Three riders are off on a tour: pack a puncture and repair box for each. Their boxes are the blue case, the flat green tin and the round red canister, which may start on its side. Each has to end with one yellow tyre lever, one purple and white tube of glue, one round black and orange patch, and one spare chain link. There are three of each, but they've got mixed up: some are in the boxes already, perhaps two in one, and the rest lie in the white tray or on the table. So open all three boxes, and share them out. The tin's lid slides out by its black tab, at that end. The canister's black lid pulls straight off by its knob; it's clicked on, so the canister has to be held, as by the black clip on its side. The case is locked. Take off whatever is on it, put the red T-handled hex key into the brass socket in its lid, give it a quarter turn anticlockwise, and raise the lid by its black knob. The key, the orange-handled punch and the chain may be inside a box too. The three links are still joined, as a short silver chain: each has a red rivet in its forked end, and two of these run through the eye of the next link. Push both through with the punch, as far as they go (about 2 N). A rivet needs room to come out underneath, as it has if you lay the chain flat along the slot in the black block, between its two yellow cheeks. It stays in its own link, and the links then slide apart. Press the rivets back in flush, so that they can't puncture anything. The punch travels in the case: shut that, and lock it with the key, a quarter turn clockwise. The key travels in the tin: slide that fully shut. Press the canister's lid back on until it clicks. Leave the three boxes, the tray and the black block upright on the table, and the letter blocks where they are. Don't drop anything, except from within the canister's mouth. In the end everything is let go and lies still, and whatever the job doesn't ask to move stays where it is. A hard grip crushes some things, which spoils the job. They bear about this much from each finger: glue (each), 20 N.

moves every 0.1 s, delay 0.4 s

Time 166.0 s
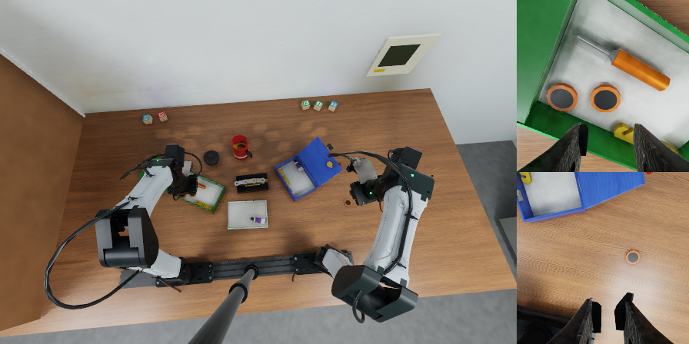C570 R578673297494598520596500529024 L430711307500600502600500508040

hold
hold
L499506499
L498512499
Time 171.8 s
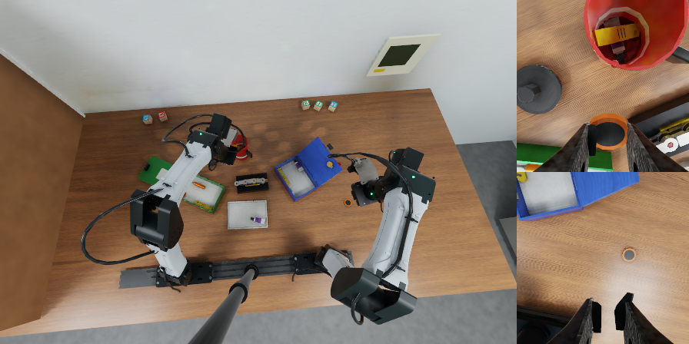C570 R578673297495598520596499529024 L470695338512595528595498468029

L514482511506503500500
L511483509505502499500
L509484508505502499500
L507485506504501500500
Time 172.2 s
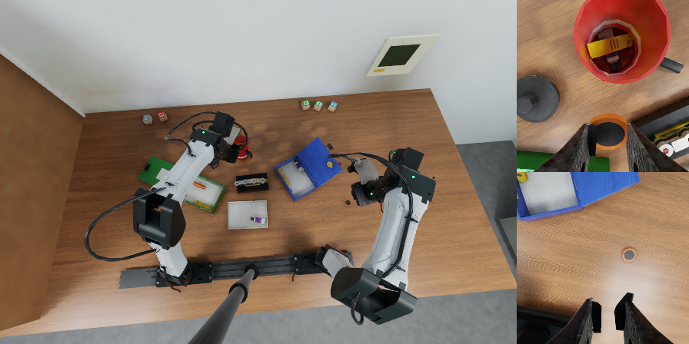C570 R578673297495598520596499529024 L471694340512595529594498466029

L507485506504501500500
L507485506504501499500
L507486505504501499500
L505488504503501499500
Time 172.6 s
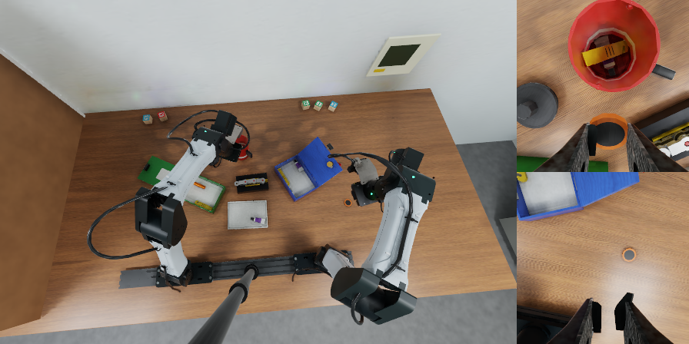C570 R578673297495598520596499529024 L473693341512595530594499465029

L503492502
L501494502
L500497500
L500497500
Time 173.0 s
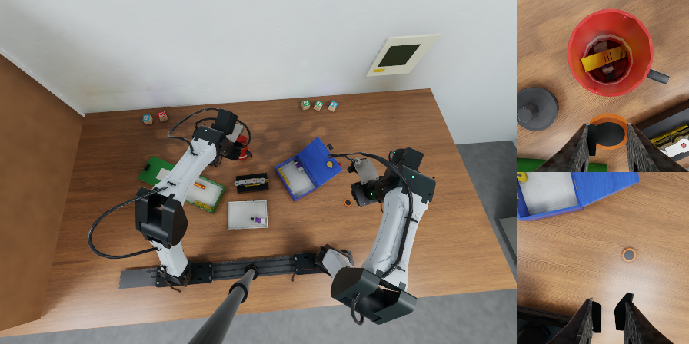C570 R578673297495598520596499529024 L474691342513594532593499464029

L500498500
L500498500
L500498500
L500498500
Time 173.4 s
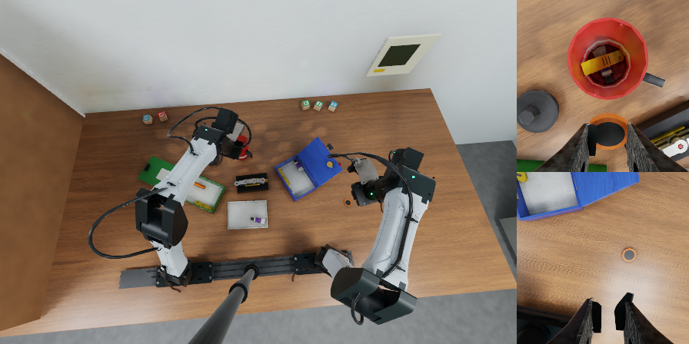C570 R578673297495598520596499529024 L474690342513594533593499464029

L500498500
L500498500
L500498500
L500498500
L500498500
L505497511
L509496522
L514500533
L513513531
L509518522497500502500
L506523514
L504526509
L503526506
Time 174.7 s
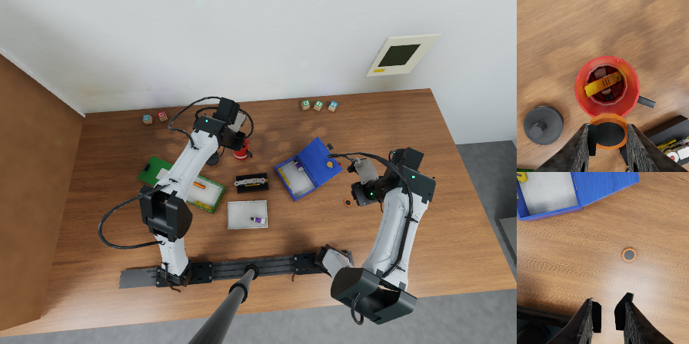C570 R578673297495598520596499529024 L478685351514592536593499464029

L502528504
L501527502497500501500
L500529500496500502500
L499531497495500502500
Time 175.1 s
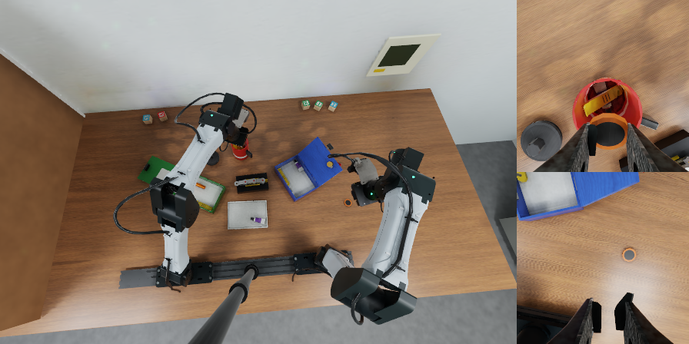C570 R578673297495598520596499529024 L479688355514592536593500464029

L498534497494500502500
L498535496494500503500
L498537497494500503500
L498536496494500503500
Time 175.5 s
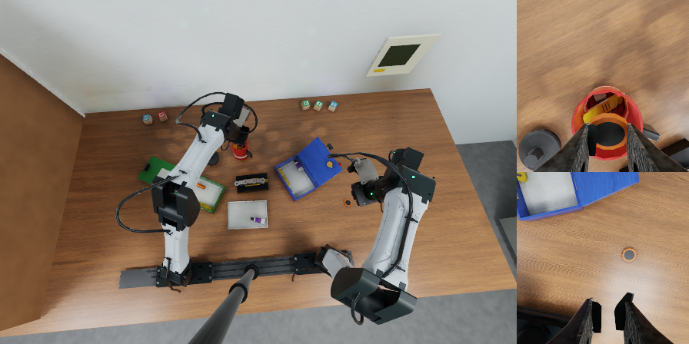C570 R578673297495598520596499529024 L480688357515591538593500464029

L497533495494500503500
L497530494494500503500
L497528494494500502514
L498528494494500502508
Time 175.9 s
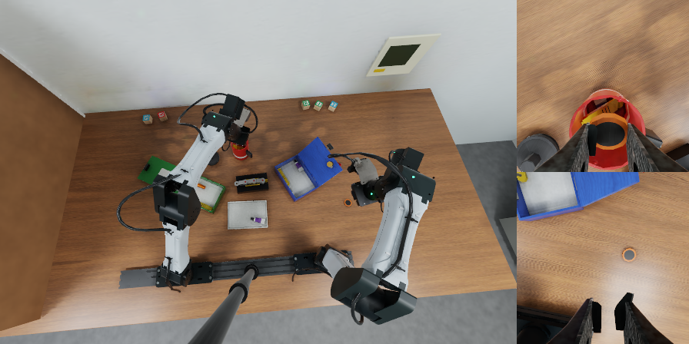C570 R578673297495598520596499529024 L480691358515591538593500464029

L498524495495500502500
L499514497497500501500
L499504499
hold
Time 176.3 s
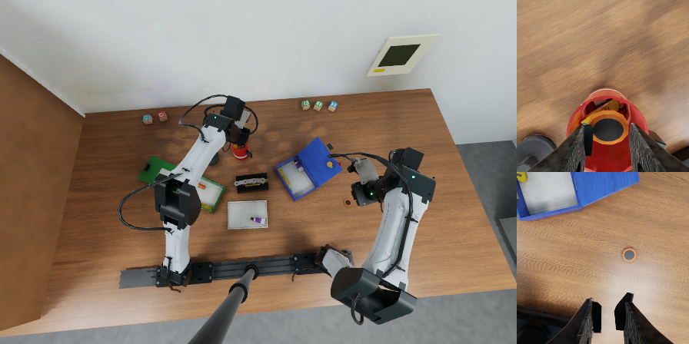C570 R578673297495598520596499529024 L480695357514592536593500464040

hold
hold
hold
L500498500
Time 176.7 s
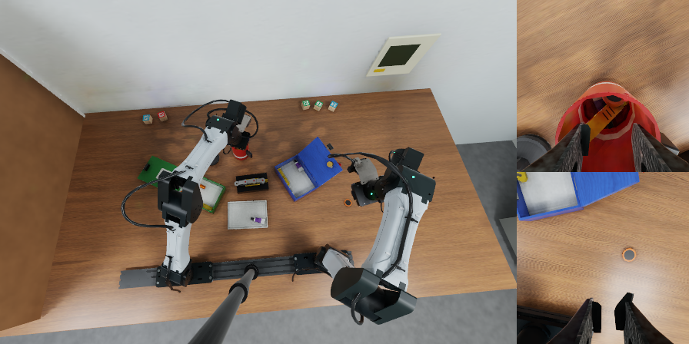C570 R578673297495598520596499529024 L480699356513593533593500464038

L500498501
L500498501
L500498501
L500498501
L500498501
L500498501
L500498501
L500498501
L500498500
L500498500
L501495502
L502493504
L503485505
L503480508
L502476506
L502474505
L494480499499493498500
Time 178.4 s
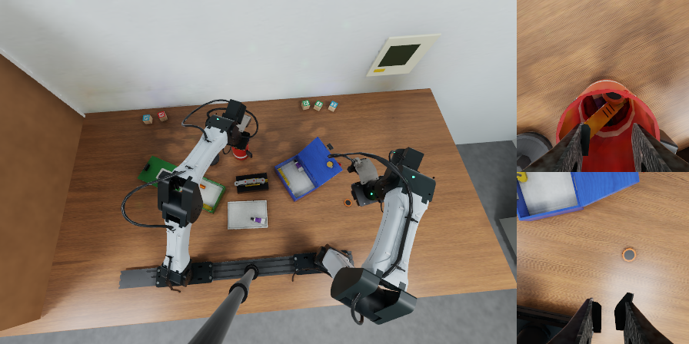C570 R578673297495598520596499529024 L480697356513594533593500464038

L485487494497486496500
L477497485493480495500
L470498480492475494500
L469494478493473493500
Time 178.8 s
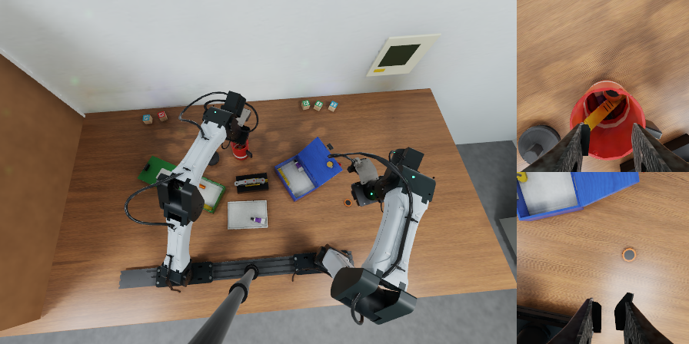C570 R578673297495598520596499529024 L480688357513593533593500464038

L472490478495473493500
L474490479495473493500
L475493479495473493500
L474496479495472494500
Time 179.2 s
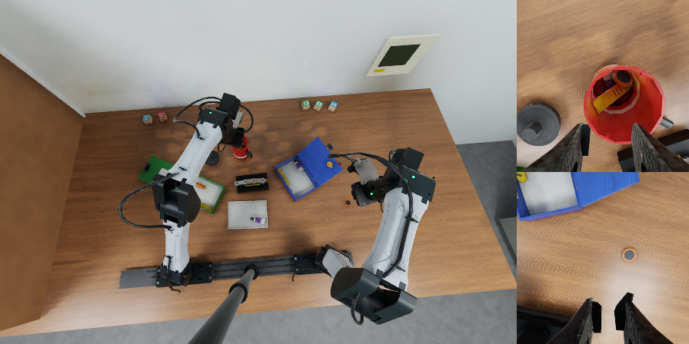C570 R578673297495598520596499529024 L472692351509596526598495483038

L473496479495472494500
L474496479495472495500
L474495479496472495500
L474496479496472496495
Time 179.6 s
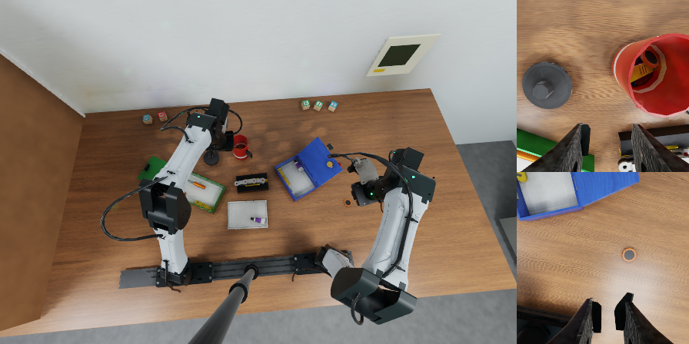C570 R578673297495598520596499529024 L464692344507598521599491509038

L473497479496472496495
L473497478495471497500
L473498477495471498500
L473498476495472498500
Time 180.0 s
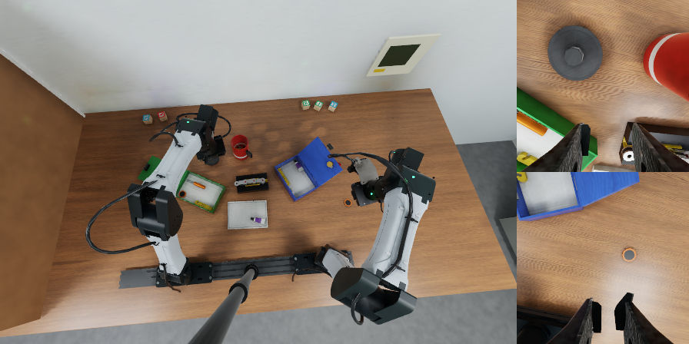C570 R578673297495598520596499529024 L456694337505599515593490535036

L472499474495472499500
L472499475495472500500
L473499475495472500500
L472500475495472501500
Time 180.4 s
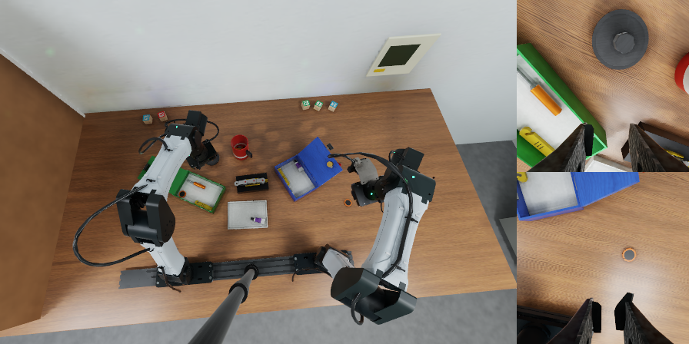C570 R578673297495598520596499529024 L448695331503599510580492559034

L471500475495471502500
L477510480497477502500
L484518486499482502500
L488521490499488502500
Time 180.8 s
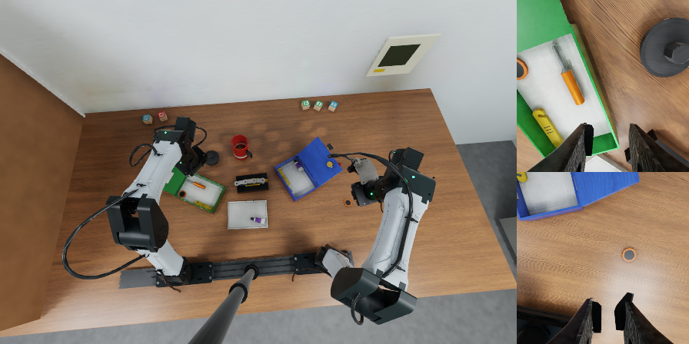C570 R578673297495598520596499529024 L440696325501600505562496578034

L490518491499490502500
L491512493500492502500
L493512494499494502500
L494511495499496502500
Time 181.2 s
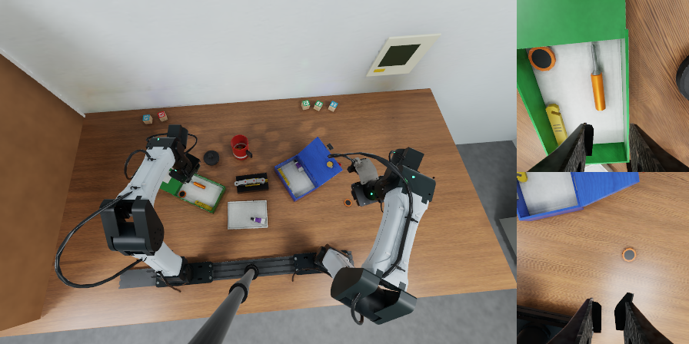C570 R578673297495598520596499529024 L435701321501600502548498588034

L494511496499497502500
L495512494498497502500
L495513494498497502500
L495515494498497502500
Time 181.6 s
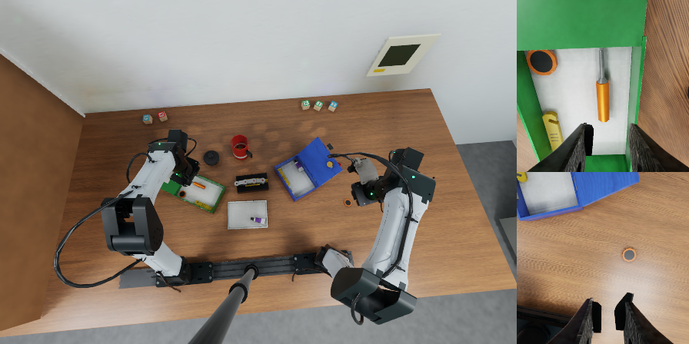C570 R578673297495598520596499529024 L434705320501600503544497590034

L495515494497497502500
L495513493497497502500
L495510493497497502500
L495508493497497502500
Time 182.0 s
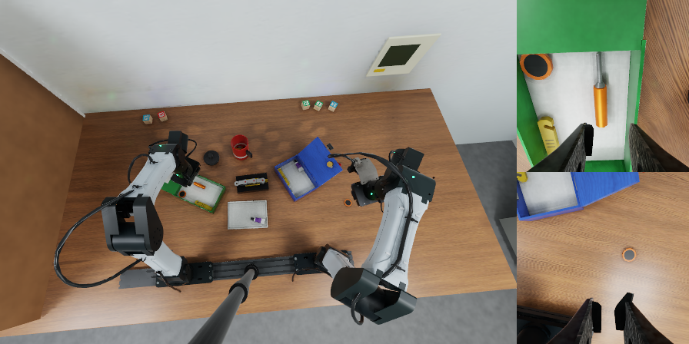C570 R578673297495598520596499529024 L434707320501600504543496590034

L495507494497497502500
L495507494497497502500
L495507494497497502500
L495507495497498502500
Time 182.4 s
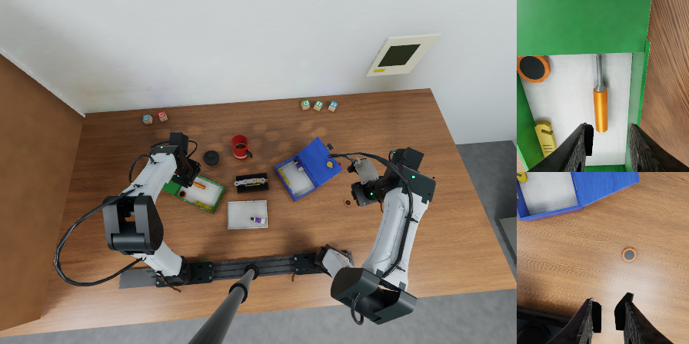C570 R578673297495598520596499529024 L434709320501600504543496590034

L496505496498499502500
L498502498
hold
hold
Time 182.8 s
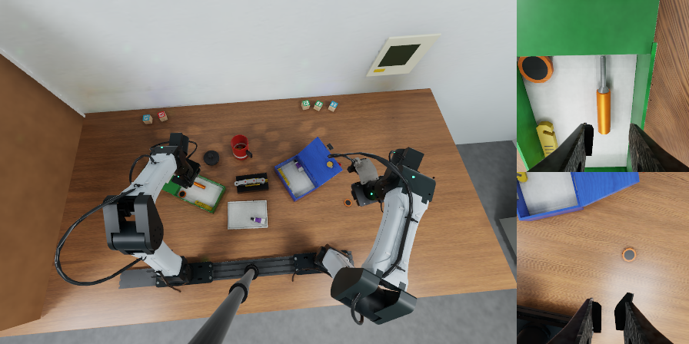C570 R578673297495598520596499529024 L433710319500600502542498591034

hold
hold
L501508498
L501514496500499499500
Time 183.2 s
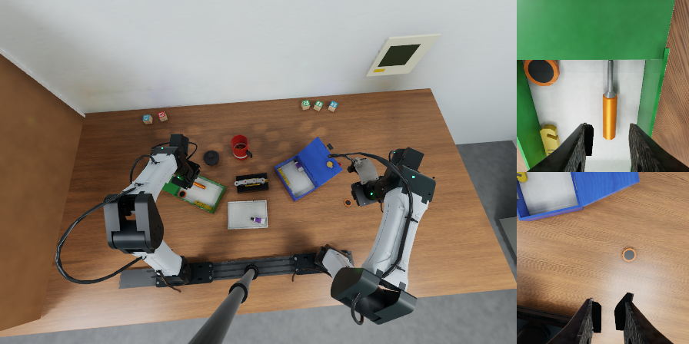C570 R578673297495598520596499529024 L433711319498600501541500591034

L501514495
L501513496
L501512500
L501512500
L501512499
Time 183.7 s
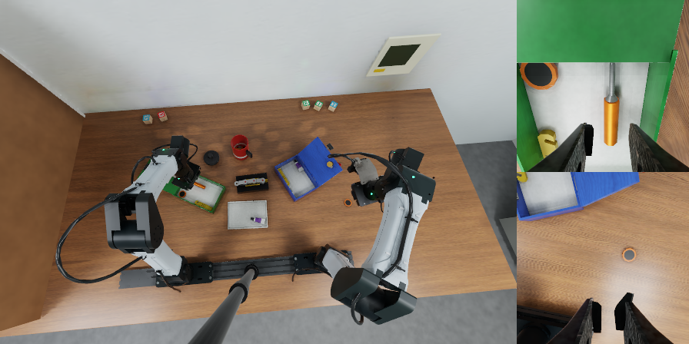C570 R578673297495598520596499529024 L433713318498600501541499591034

L501509499
L501508501
L501508502
L501509503
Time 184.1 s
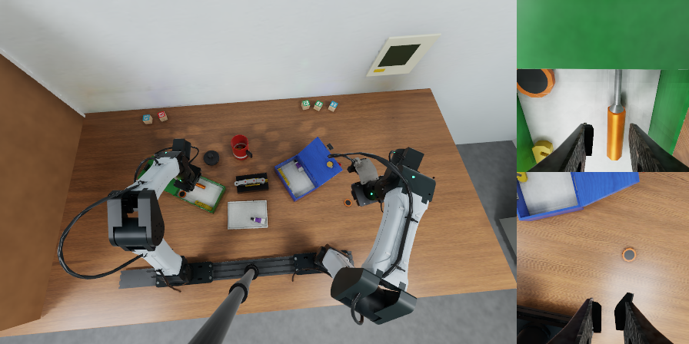C570 R578673297495598520596499529024 L433718317498600501541500591033

L501506502
L501503501
hold
hold
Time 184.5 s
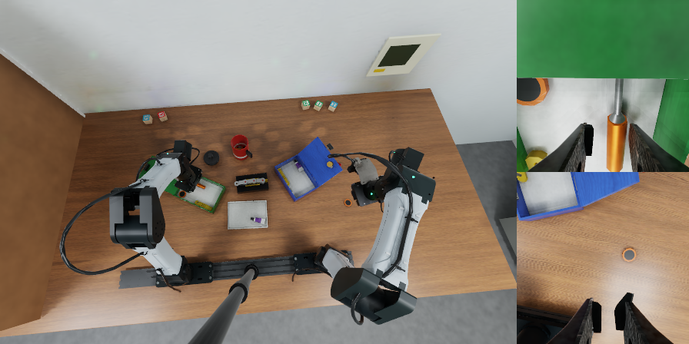C570 R578673297495598520596499529024 L433720318498600501541500591033

L501501501501500500494
L501501501500500500494
L501500500500500500488
L501500500500500500488
L501499500500500500488
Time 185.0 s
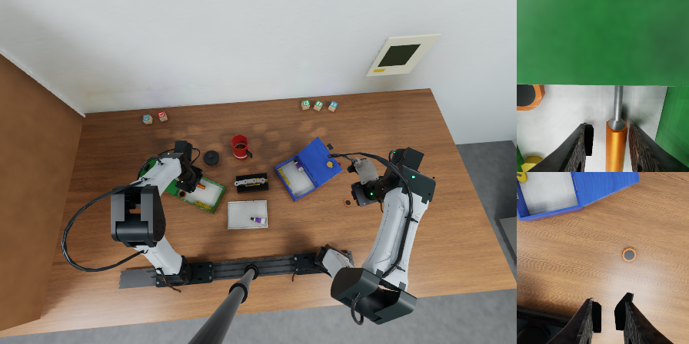C570 R578673297495598520596499529024 L433721318498600501541500591031

L501499500500500500490
L501499500500500500492
L501499500500500500492
L500499500500500500495
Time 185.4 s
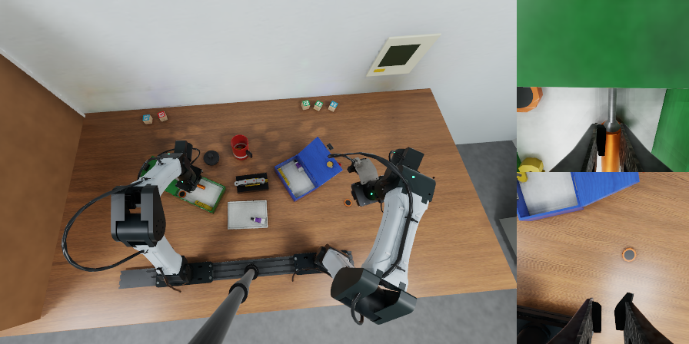C570 R578673297495598520596499529024 L433721318498600501540500592015

L500499500500500500495
L500499501500501500504
hold
hold
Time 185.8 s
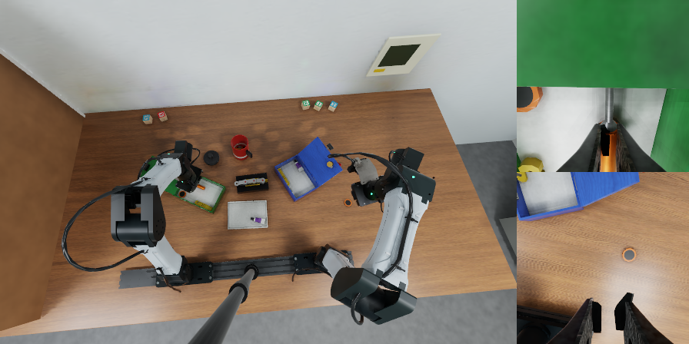C570 R578673297495598520596499529024 L433721318498600501540500592013

hold
R490501500501496502500 L500496503
R480502501502492504500 L500493505
R465503501504487507500 L500481506
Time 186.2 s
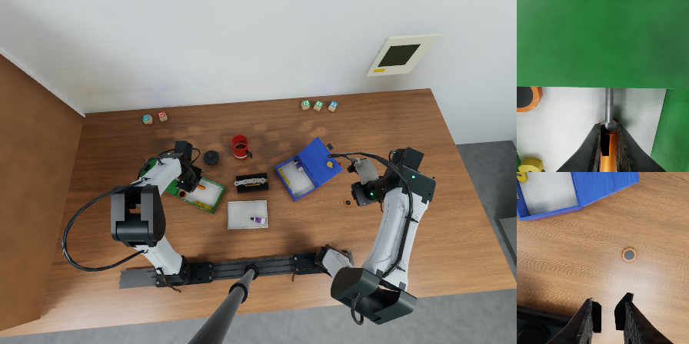C570 R578673297495598520596499529024 L433721318498600501540500592014

R454505500505483509500 L501470510
R459505500504486508500 L501471512503500499500
R461505499504487508500 L502462514505500499500
R462505499504487508500 L504452513506501499500
R460505500505486508500 L505444514507501498500
R459505501506486508500 L517448511507501494500
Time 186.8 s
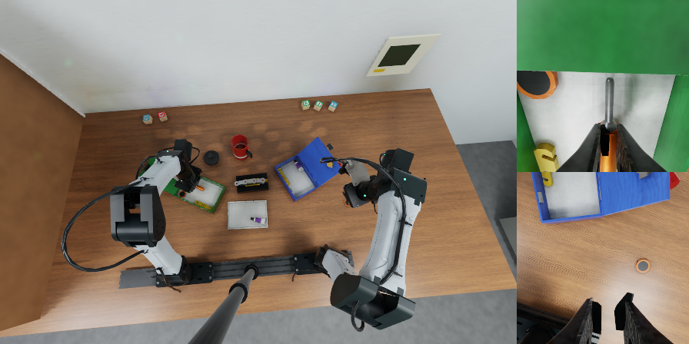C570 R568673297486596523591504541024 L433718317498600495540505592014

R457505500506486509500 L530458505505501491500
R459505499505487509500 L538467499502501488500
R460505499506488509505 L544473497501499486500
R460505499506488509505 L547475496501498485500
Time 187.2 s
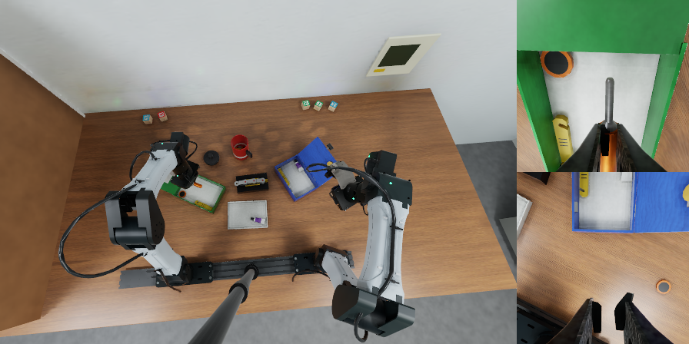C570 R557674297476594524584507553024 L433706317499600494540506591014

R460505498505488509500 L549477494500498484500
R459505497505489509500 L551477493499498483500
R459505497505489509500 L551476493499498482500
R460505496505489509500 L551476493499498482500
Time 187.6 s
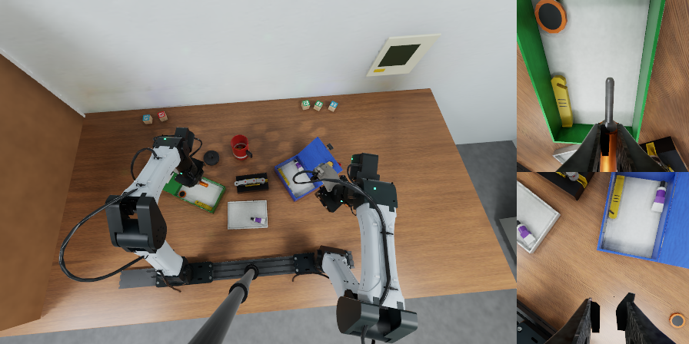C570 R547675297468591527576508564028 L443701315507599490542506590014

R461505495505490508500 L552477492498498482500
R461506494505490508500 L553477492498497481500
R461506494505490508500 L553477491498497481500
R462506494505490508500 L553477490497497481500
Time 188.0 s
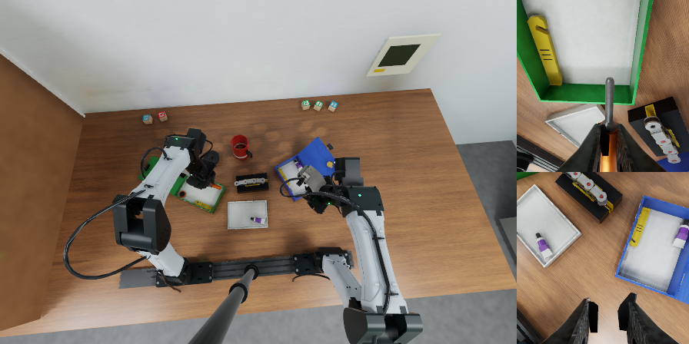C570 R534675298456585529564507576029 L458699311522596484543506590014

R463507493505491508500 L552478489496498481500
R464507493505491507500 L552478488495498481500
R472507492502493506500 L551479488495498482500
R479507493500495504500 L547480489495498483500
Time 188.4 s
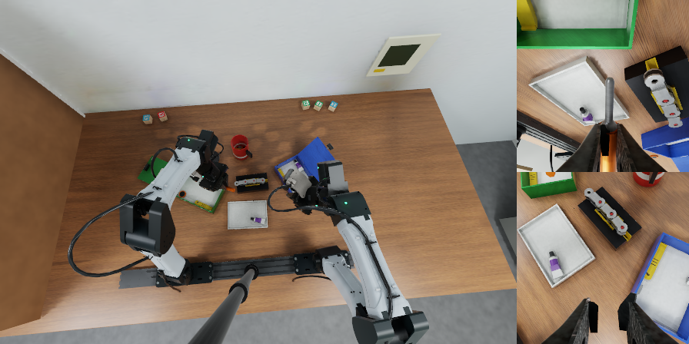C570 R521676298447578532554502584029 L472696307535591479543504590014

R485506494500497503500 L540482489495498485500
R487506494500497503500 L533484491495498487500
R490507494 L527487492495498489500
R493506494 L524489492495499490500
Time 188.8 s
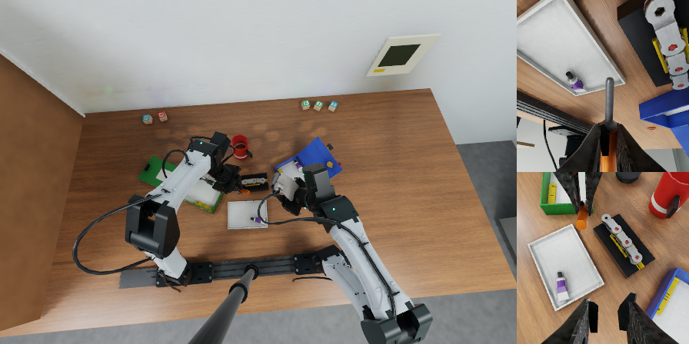C570 R512676297439573532546499589029 L486692304548584475544501590014

R495505495 L521490493496499491500
R497506495 L518492493496499492500
R497506496 L516493493496499493500
R497506496 L515494492495499494500
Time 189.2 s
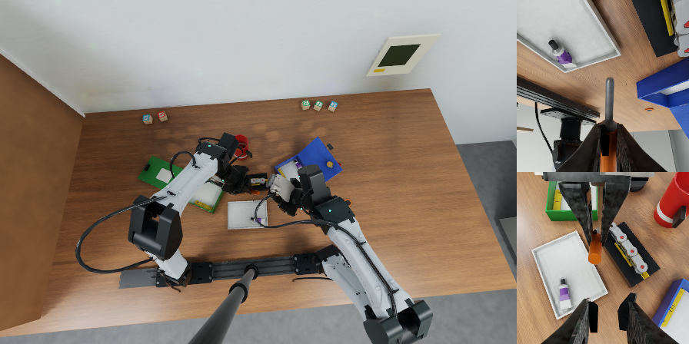C570 R510677297437571532544499590029 L494690302555579474543500590014

R497505496 L514495491495500494500
R497504496 L514495492496500494500
R498502497 L511496493496500495500
L508497493496500496500
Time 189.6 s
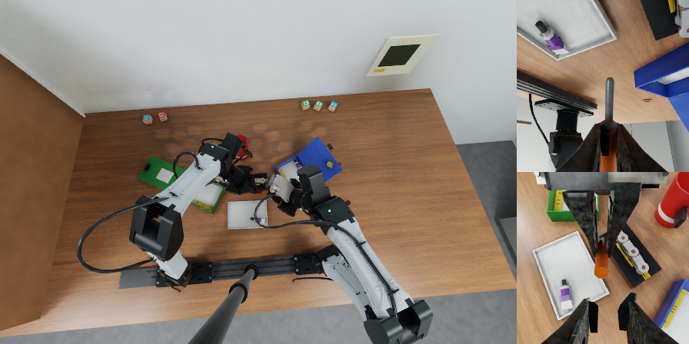C570 R509677297437571532544499590029 L498689302559576473542499591014

L506498494497500496500
L505498494497500497500
L505498494497500497500
L505498494497500497500
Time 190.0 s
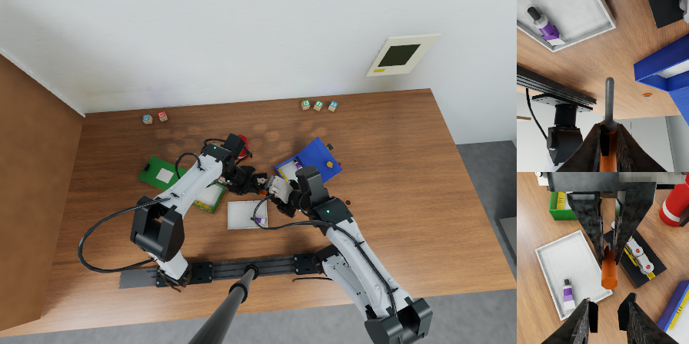C570 R509678296437571530544500590029 L500688301561575473542499591014

L504498495497500497500
L503498497
L502499499
hold
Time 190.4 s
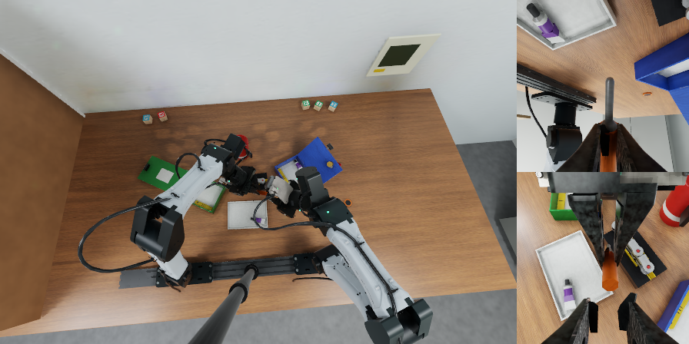C570 R509678296437571531544500590029 L500688300562573472542500591014

hold
hold
hold
R496505503
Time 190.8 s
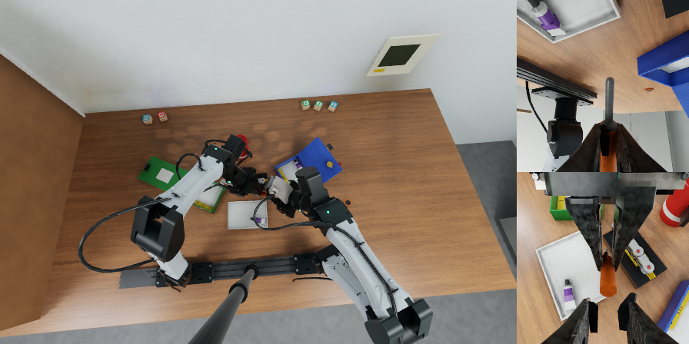C570 R509678296437571531544500590029 L501687300563572471542500591014

R492509505500499500500
R493512504
R494514503497500499500
R495513504497501499500
R496512504498501499500
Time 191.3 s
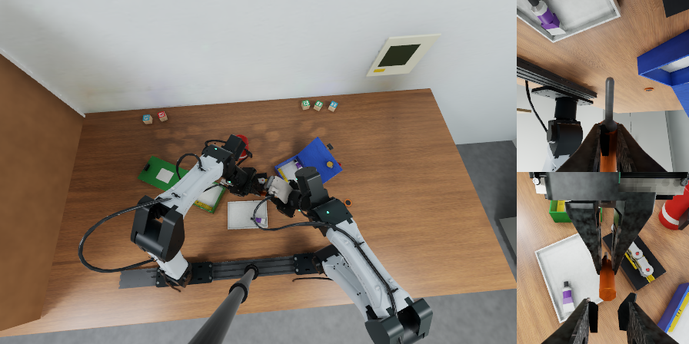C570 R507678297435569532543499591029 L501687300563572471542500591014

R498510503498502498500
R499510503498502498500
R498510504498502498500
R498512505498502497500
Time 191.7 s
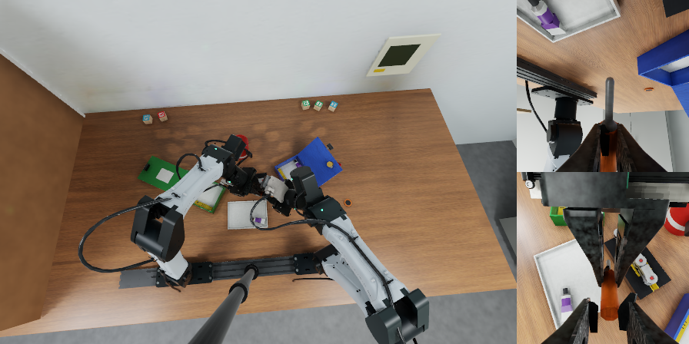C570 R505681297434569530541500591029 L501687300563572471542500591014

R499512505498502497500
R501509504499503497500
R503508503499503497500
R503506503499503497500
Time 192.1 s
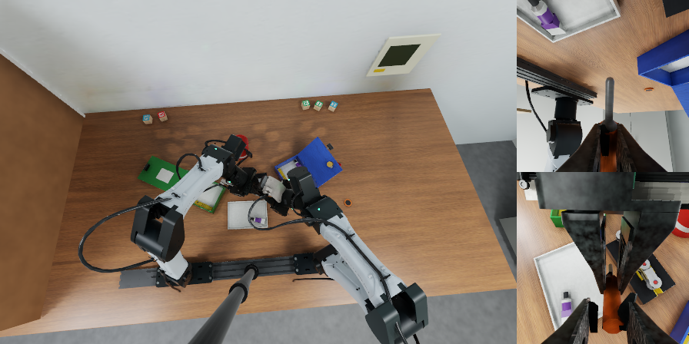C570 R503682298434569529541501591029 L501687300563572471542500591014

R503505504499502498500
R503504504499502498500
R503504504499502498500
R503503503500502498491
